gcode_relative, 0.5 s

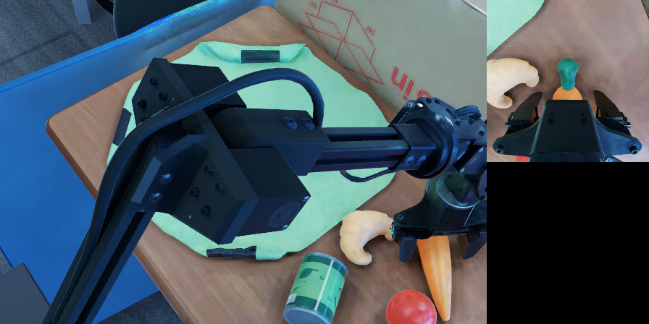R 381 -59 19, 1 0 -100, 84 -55 1, 51. Camera 39 -205 590, 35 48 -80, 80 -59 0

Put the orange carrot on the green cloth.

G91 G1 X0.2 Y-0.1 Z0.4 A0.1 B0.0 C0.6 S0.0
